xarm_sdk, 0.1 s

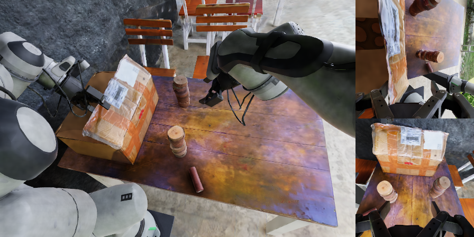R 464 103 330, 10 67 -74, 99 0 13, 87. L 335 459 318, -2 -56 -83, 0 -83 56, 87. Camera -19 -7 896, 51 25 -82, 24 -96 -14
right.set_servo_cartesian([464.0, 102.9, 329.6, 169.8, -41.3, 96.8])
right.set_gripper_position(846)
left.set_servo_cartesian([335.4, 459.4, 318.2, 146.2, 1.0, -0.6])
left.set_gripper_position(844)

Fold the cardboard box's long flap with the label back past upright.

right.set_gripper_position(850)
left.set_servo_cartesian([351.3, 413.2, 332.2, 152.1, -0.1, 0.4])
left.set_gripper_position(850)
